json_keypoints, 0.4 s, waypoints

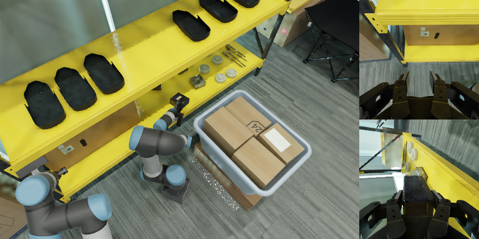R 144 -694 200, -12 -91 -38, 2 39 -92, 46. L 370 72 618, 43 -24 -87, -49 -87 0, 35. Camera -183 142 1503, 19 -48 -86, -93 -38 0
{"right": {"points": [158.7, -584.6, 246.5, 143.3, -707.2, 230.9, 144.5, -681.5, 169.6]}, "left": {"points": [317.7, 100.4, 722.4, 356.4, 47.5, 618.2, 383.1, 95.5, 618.3]}}

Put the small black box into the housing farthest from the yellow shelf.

{"right": {"points": [132.5, -563.5, 383.0, 132.9, -676.2, 339.5, 129.6, -664.1, 316.3]}, "left": {"points": [317.7, 100.3, 722.7, 356.3, 47.3, 618.4, 383.2, 95.7, 618.5]}}
